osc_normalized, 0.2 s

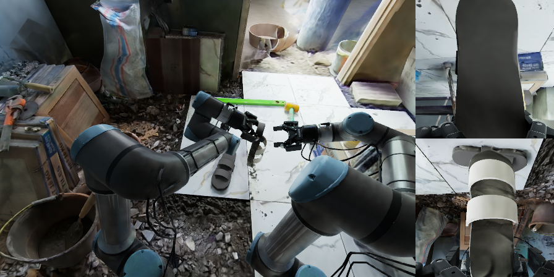R 512 -178 322, 10 93 -34, -99 11 0, 88. L 517 -131 332, -11 -90 -42, 99 -11 -1, 73. Camera -75 74 968, 65 3 -76, 8 -100 3

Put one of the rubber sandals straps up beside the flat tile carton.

[0.002, 0.060, -0.035, 0.000, 0.000, -0.012, -1.00, 0.000, 0.000, 0.000, 0.000, 0.000, 0.000, -0.32]
